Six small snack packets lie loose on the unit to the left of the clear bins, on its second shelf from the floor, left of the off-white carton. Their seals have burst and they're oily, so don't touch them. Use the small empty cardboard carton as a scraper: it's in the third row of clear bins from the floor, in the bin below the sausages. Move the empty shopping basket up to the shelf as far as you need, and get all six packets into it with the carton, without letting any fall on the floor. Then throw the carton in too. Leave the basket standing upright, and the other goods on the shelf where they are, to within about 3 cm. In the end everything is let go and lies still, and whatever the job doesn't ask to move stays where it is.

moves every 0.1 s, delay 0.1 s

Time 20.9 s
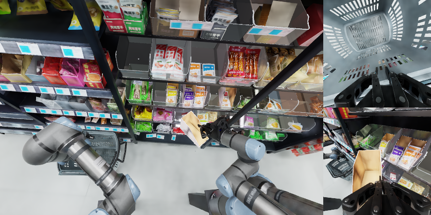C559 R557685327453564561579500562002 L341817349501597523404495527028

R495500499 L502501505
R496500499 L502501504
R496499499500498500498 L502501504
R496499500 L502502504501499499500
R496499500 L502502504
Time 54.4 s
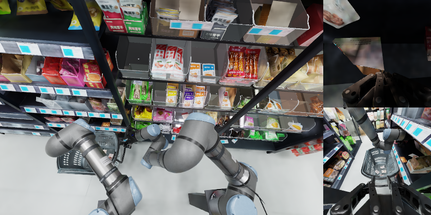C559 R432748318425566495504512599040 L347760414495520598400500495002

L501500503
hold
hold
hold
hold
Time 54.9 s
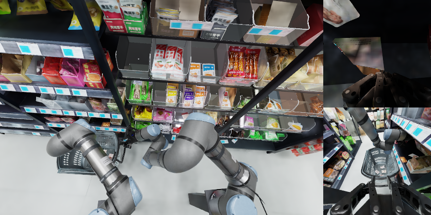C559 R432748318425566495504512599040 L347760415495520598400500495002

hold
L501505502498500500499
L501511504495500500499
L501517506494500501499
L500517506493500501499
L499513499494500501499
L499508492495500501499
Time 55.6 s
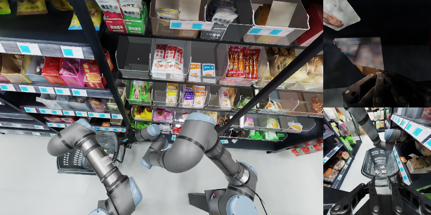C559 R432748318425566495504512599040 L347764416495525597400500495002

L498504486496500500499
L498500483
L497498482
L497498483498500500499
L497497485
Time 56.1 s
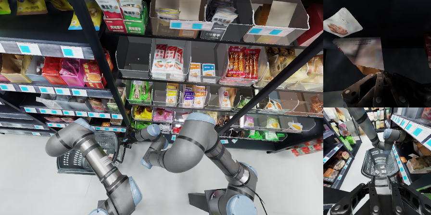C559 R432748318425566495504512599040 L347766412496528596400500495002

L497497486
L497497487498500501499
L497497488
L497497489
L497497490
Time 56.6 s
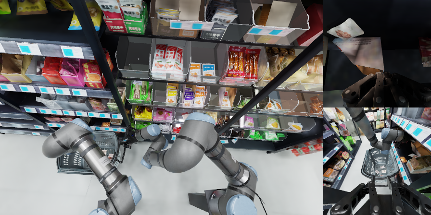C559 R432748318425566495504512599040 L347766408496530595400500495002

L498497491
L498497492
L498497493499500500499
L498497493
L498497494
